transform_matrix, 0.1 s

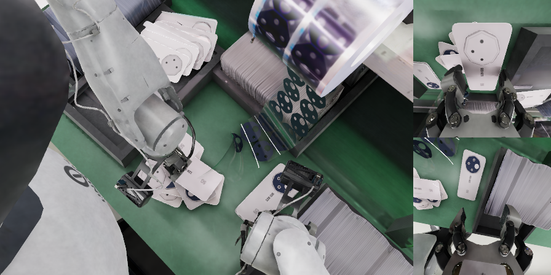R 336 -224 144, 34 4 -94, 30 -95 7, 81. L 271 57 74, -1 0 -100, -9 100 0, 71. Camera 159 -178 965, 23 22 -95, 70 -71 0
right matrix: 0.890 0.303 0.341 0.336 0.309 -0.950 0.040 -0.224 0.336 0.070 -0.939 0.144; gripper: 0.081
left matrix: -0.996 -0.087 -0.008 0.271 -0.087 0.996 -0.002 0.057 0.008 -0.002 -1.000 0.074; gripper: 0.071

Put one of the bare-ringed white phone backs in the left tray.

right matrix: 0.890 0.303 0.340 0.336 0.309 -0.950 0.040 -0.224 0.335 0.070 -0.939 0.144; gripper: 0.082
left matrix: -0.949 -0.316 0.003 0.285 -0.316 0.949 -0.001 0.124 -0.002 -0.002 -1.000 0.087; gripper: 0.064
